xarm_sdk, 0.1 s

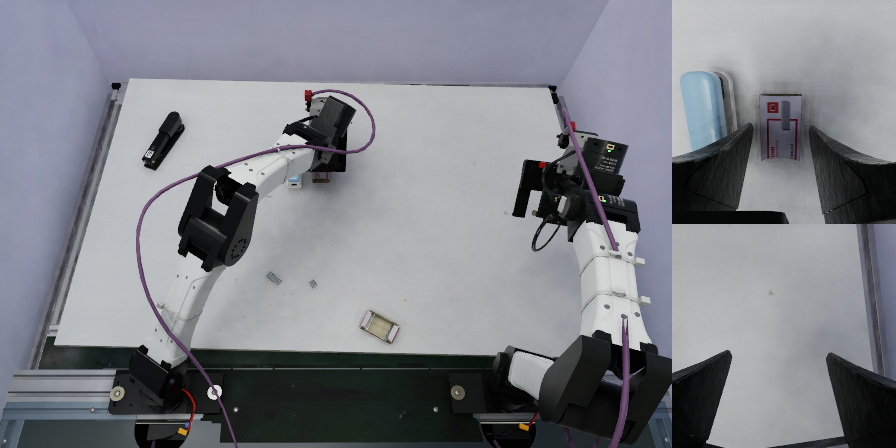R 301 -386 178, 67 -13 -73, -19 -98 0, 94. L 507 34 31, 63 1 -77, 1 -100 -1, 55. Camera -175 12 948, 49 -1 -87, 0 -100 1
right.set_servo_cartesian([300.9, -385.9, 177.8, -179.9, -43.3, -10.8])
right.set_gripper_position(850)
left.set_servo_cartesian([506.9, 34.3, 30.6, -179.5, -39.3, 0.3])
left.set_gripper_position(495)

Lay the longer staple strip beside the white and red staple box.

right.set_servo_cartesian([300.8, -385.8, 177.7, -179.8, -43.3, -10.9])
left.set_servo_cartesian([503.2, 33.0, 97.7, -185.1, -44.5, 3.9])
left.set_gripper_position(491)
